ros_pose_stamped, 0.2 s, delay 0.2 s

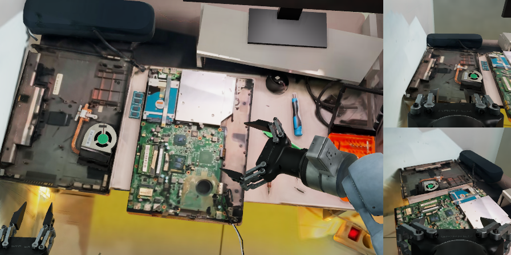R 390 -102 149, 42 70 -58, 86 -51 0, 104. L 287 276 130, 86 -7 -50, -8 -100 0, 49. Camera 114 -13 1063, 33 -1 -94, -4 -100 0
right_pose: {position: {x: 0.3898, y: -0.1017, z: 0.1488}, orientation: {x: -0.773, y: -0.439, z: -0.398, w: 0.227}}
right_gripper: {position: 0.1036}
left_pose: {position: {x: 0.2869, y: 0.2758, z: 0.1298}, orientation: {x: 0.865, y: -0.032, z: 0.501, w: 0.020}}
left_gripper: {position: 0.0488}

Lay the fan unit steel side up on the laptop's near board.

right_pose: {position: {x: 0.4051, y: -0.0558, z: 0.1296}, orientation: {x: -0.752, y: -0.472, z: -0.389, w: 0.246}}
left_pose: {position: {x: 0.2861, y: 0.2755, z: 0.1293}, orientation: {x: 0.865, y: -0.032, z: 0.500, w: 0.021}}
left_gripper: {position: 0.0479}
